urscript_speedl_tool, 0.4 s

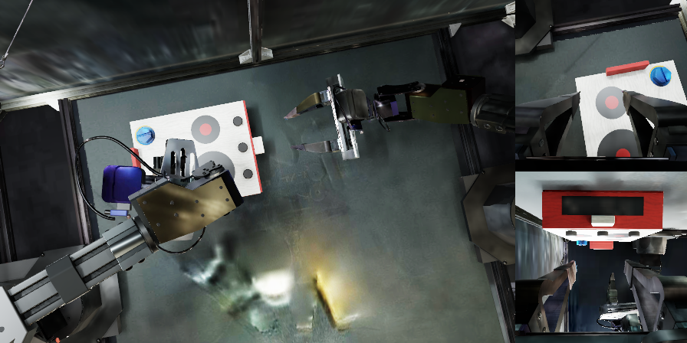R 69 649 123, -92 36 -18, 20 1 -98, 50. L -171 597 14, -61 79 0, 0 0 100, 45. Camera 767, 0 100 7, 100 0 0

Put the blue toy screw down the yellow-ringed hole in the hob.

speedl(in_tool([0.000, 0.000, 0.000, 0.00, 0.00, 0.00]), a=5) # right
rq_move(57) # right
speedl(in_tool([0.000, -0.030, -0.006, 0.00, -0.09, 0.02]), a=5) # left
rq_move(72) # left
